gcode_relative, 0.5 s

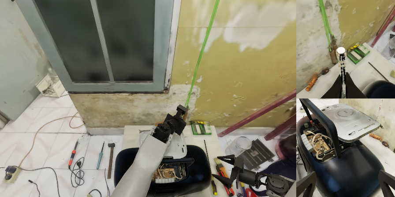R 364 -258 305, 46 78 -42, 86 -51 0, 87. L 586 -108 366, 65 -56 -51, -65 -76 -1, 5. Base. Camera 156 61 1035, 65 1 -76, 0 -100 -1

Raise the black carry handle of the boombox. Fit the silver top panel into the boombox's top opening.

T1 G91 G1 X0.0 Y0.0 Z0.0 A0.0 B0.0 C0.0 S88.0
T2 G91 G1 X0.0 Y0.0 Z0.0 A0.0 B0.0 C0.0 S0.5
